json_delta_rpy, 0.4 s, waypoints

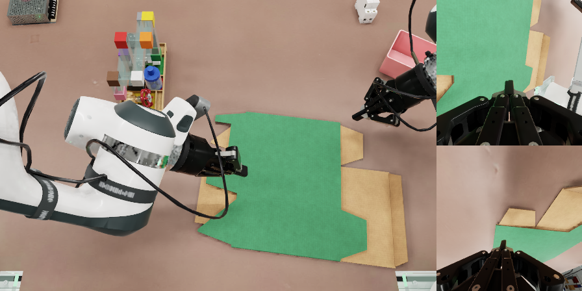R 419 -353 83, -9 58 -81, -100 -7 6, 0. L 261 -64 141, -2 -77 -64, 0 -64 77, 0. Camera 20 -6 834, 40 -1 -92, -1 -100 1

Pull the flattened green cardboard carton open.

{"right": {"position": {"x": 15.4, "y": 50.1, "z": -10.7}, "rotation": {"roll": -10.4, "pitch": 13.5, "yaw": -0.2}, "grip": 0.57}, "left": {"position": {"x": -20.3, "y": 57.7, "z": -45.5}, "rotation": {"roll": 0.3, "pitch": -0.9, "yaw": -5.8}}}
